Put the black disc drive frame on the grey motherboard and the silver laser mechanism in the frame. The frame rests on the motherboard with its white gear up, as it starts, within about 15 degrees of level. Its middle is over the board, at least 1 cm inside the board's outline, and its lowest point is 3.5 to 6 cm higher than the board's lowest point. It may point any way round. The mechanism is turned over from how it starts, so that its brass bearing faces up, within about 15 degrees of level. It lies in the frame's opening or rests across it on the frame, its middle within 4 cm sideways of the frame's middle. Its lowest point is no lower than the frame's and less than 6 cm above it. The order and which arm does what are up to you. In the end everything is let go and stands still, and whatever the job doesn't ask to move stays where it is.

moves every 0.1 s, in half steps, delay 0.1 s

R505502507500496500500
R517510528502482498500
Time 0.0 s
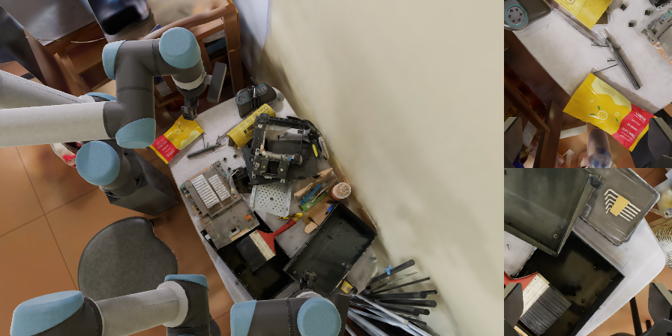C579 R531757216500600499478499402085 L464757345499600499479499402085

R535524560507462497500
R551540602511436494500
R562558649514412491500
R563578694518390489500
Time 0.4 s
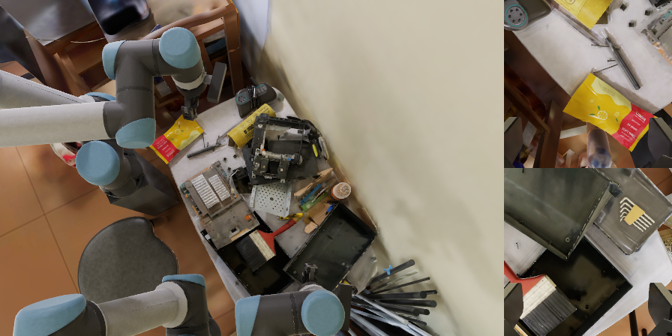C579 R534759222502600501492501400085 L464757345499600499479499402085

R553596735521374486500
R535580693516398489500
R514590715517390487500
R491602731519384485500
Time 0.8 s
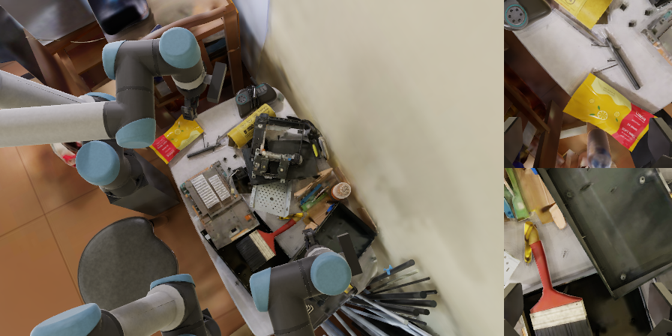C579 R542768246504599510537508407085 L464757345499600499479499402085

R485582687514408489500
R463596707517398487500
R440602712519394485500
R420612721519390485500
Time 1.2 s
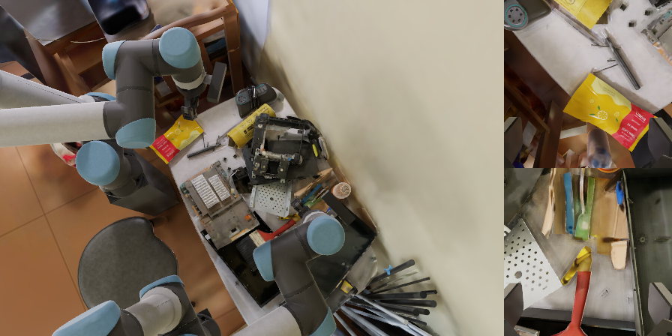C579 R541779270504598519572511432085 L464757345499600499479499402085

R429590672516412489500
R420586655514418489500
R423574630514432491500
R433560601512446492500
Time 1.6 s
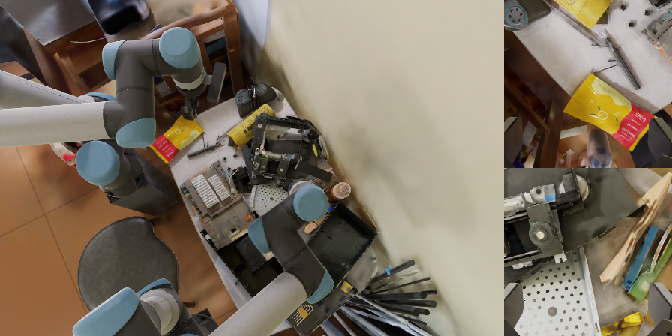C579 R533789291500597526592510463085 L464757345499600499479499402085

R451542572507462495500
R467528542505476497500
R481518523502486498500
R490510510500494500500
